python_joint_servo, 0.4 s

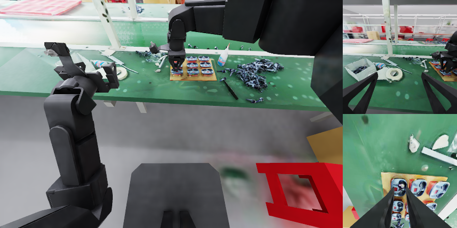R joints -89 2 107 -44 -86 51 71, 663 5 38, 0 -1 -100, 100 5 0, 26. L joints 3 -11 9 130 14 0 -48, 530 264 142, 100 -1 -8, -1 -100 0, 99. Torso joints 160. Base. Camera 217 27 368, 50 0 -87, 0 -100 0
right.servo_j([-1.547, 0.035, 1.865, -0.767, -1.501, 0.882, 1.235])
right.gripper.move(0.026)
left.servo_j([0.055, -0.188, 0.149, 2.266, 0.246, 0.005, -0.846])
left.gripper.move(0.099)
torso.move(0.160)
base.move(0.000, 0.000, 0.000)

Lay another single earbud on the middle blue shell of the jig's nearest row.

right.servo_j([-1.595, 0.181, 1.869, -0.921, -1.493, 0.832, 1.214])
left.gripper.move(0.098)
